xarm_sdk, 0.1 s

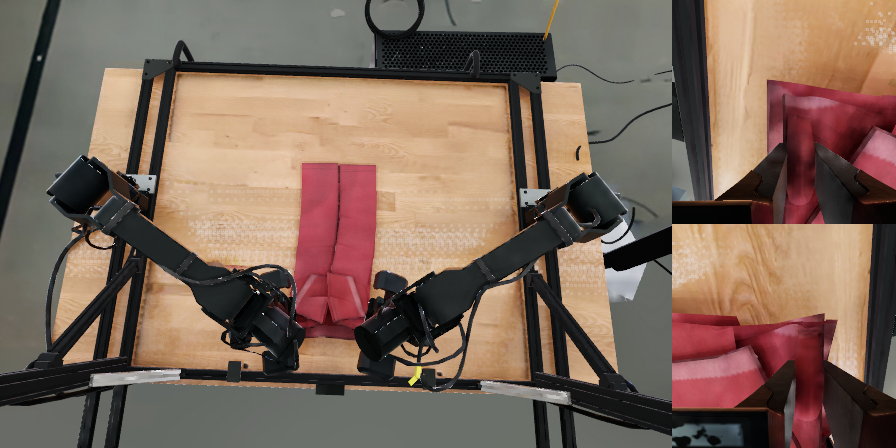R -255 -66 107, -18 36 -92, -95 20 26, 12. L -257 76 87, -17 -34 -93, 95 18 -24, 12. Camera -253 -2 913, 25 0 -97, 4 -100 1
right.set_servo_cartesian([-254.8, -65.7, 107.4, 164.1, 17.6, -106.6])
right.set_gripper_position(124)
left.set_servo_cartesian([-256.5, 75.7, 87.3, -165.5, 17.0, 105.0])
left.set_gripper_position(124)

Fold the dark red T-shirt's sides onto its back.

right.set_servo_cartesian([-263.1, -64.2, 95.8, 166.3, 17.8, -106.0])
right.set_gripper_position(0)
left.set_servo_cartesian([-263.9, 75.0, 75.0, -167.7, 17.0, 104.4])
left.set_gripper_position(0)
